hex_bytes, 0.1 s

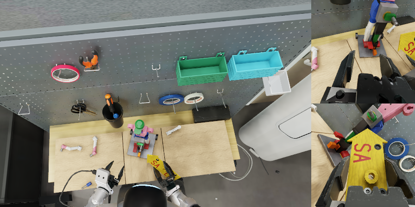R 27 1112 124, -49 -10 87, 65 -70 29, 60. L -156 1062 121, 36 41 84, 92 1 -40, 46. Camera 1257, 1 93 36, 100 -1 0

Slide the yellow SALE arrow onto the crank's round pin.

85477187D8FE8656BDC688087FC8008008037F8708
